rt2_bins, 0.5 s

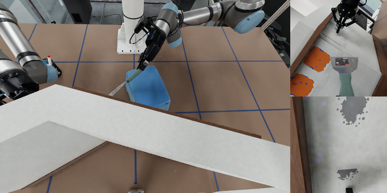R 699 -231 345, 65 73 -19, -15 -13 -98, 0. L 489 31 298, 86 -47 -22, -43 -39 -82, 26. Camera 803 9 703, -41 7 -91, 6 100 5

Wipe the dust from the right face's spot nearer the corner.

0 137 111 127 128 128 128 255 120 140 114 102 154 128 254
